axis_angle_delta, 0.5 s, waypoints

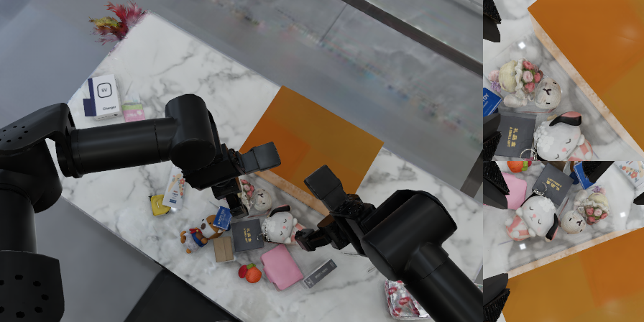R 402 1 166, 8 31 -95, 95 -30 -1, 78. L 372 195 113, 16 -13 -98, -63 -78 0, 82. Camera 185 57 1122, 24 16 -96, 55 -83 0

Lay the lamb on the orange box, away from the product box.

right position: -3.1 -0.1 -5.2; rotation: -0.03 0.00 1.00 25.6; gripper: 7.8
left position: 0.0 0.0 0.0; rotation: 0.19 -0.41 -0.89 0.1
